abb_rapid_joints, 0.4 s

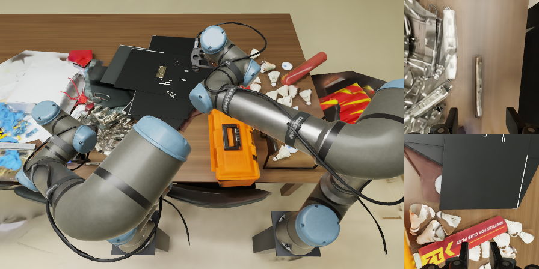R joints -42 -100 -97 -61 64 -40, 582 -27 269, 46 -13 -88, 88 -4 47, 26. L joints -31 -76 -138 -55 90 146, 284 515 111, 0 0 -100, -100 -5 0, 55. Camera -108 41 993, 48 1 -88, 1 -100 -1
T_ROB_R: MoveAbsJ [-41.6,-99.7,-97.2,-61.4,64.3,-39.9], vmax, fine, tool0;
T_ROB_R: g_MoveTo 25.9;
T_ROB_L: MoveAbsJ [-31.3,-75.7,-137.9,-54.8,90.1,145.6], vmax, fine, tool0;
T_ROB_L: g_MoveTo 55.3;

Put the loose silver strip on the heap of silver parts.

T_ROB_R: MoveAbsJ [-41.6,-99.8,-97.2,-61.5,64.2,-39.9], vmax, fine, tool0;
T_ROB_R: g_MoveTo 26.0;
T_ROB_L: MoveAbsJ [-31.4,-82.1,-142.7,-43.5,90.1,145.5], vmax, fine, tool0;
T_ROB_L: g_MoveTo 55.9;
